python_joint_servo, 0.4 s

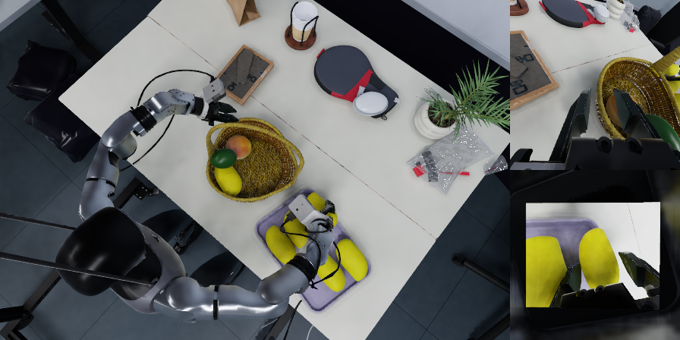R joints -79 -66 97 40 29 -16 33, 391 -240 49, 51 24 -83, 86 -12 49, 64. L joints -75 49 -53 43 -75 40 -31, 433 113 108, 56 -64 -53, -52 -77 37, 33. Camera 146 -216 1075, 20 18 -96, 65 -76 0
right.servo_j([-1.370, -1.149, 1.691, 0.692, 0.509, -0.273, 0.572])
right.gripper.move(0.064)
left.servo_j([-1.316, 0.852, -0.933, 0.758, -1.308, 0.698, -0.536])
left.gripper.move(0.033)

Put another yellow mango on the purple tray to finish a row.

right.servo_j([-1.450, -1.288, 1.690, 0.474, 0.531, -0.166, 0.626])
left.servo_j([-1.310, 0.752, -0.961, 0.885, -1.276, 0.634, -0.559])
left.gripper.move(0.035)
